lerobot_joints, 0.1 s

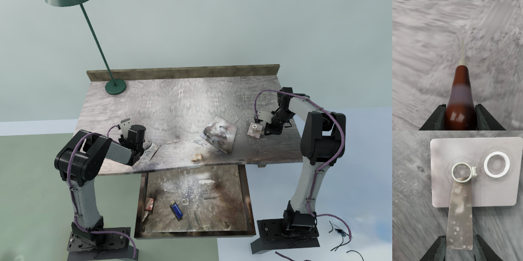R joints -6 121 90 -54 -12 -70, 419 -361 50, 11 19 -97, 90 -44 2, 20. L joints -21 117 47 34 -41 -26, 451 293 42, 81 39 -44, 44 -90 0, 21. Camera -135 1 884, 57 -3 -82, -5 -100 0
{"right_j1.pos": -6.4, "right_j2.pos": 120.8, "right_j3.pos": 89.9, "right_j4.pos": -53.8, "right_j5.pos": -11.8, "right_j6.pos": -70.1, "right_grip.pos": 22, "left_j1.pos": -21.5, "left_j2.pos": 117.0, "left_j3.pos": 46.6, "left_j4.pos": 34.1, "left_j5.pos": -41.0, "left_j6.pos": -26.0, "left_grip.pos": 24}

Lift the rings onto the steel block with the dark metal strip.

{"right_j1.pos": -5.9, "right_j2.pos": 121.7, "right_j3.pos": 92.1, "right_j4.pos": -57.5, "right_j5.pos": -8.4, "right_j6.pos": -69.3, "right_grip.pos": 0, "left_j1.pos": -21.5, "left_j2.pos": 117.0, "left_j3.pos": 46.6, "left_j4.pos": 34.1, "left_j5.pos": -41.0, "left_j6.pos": -26.0, "left_grip.pos": 0}
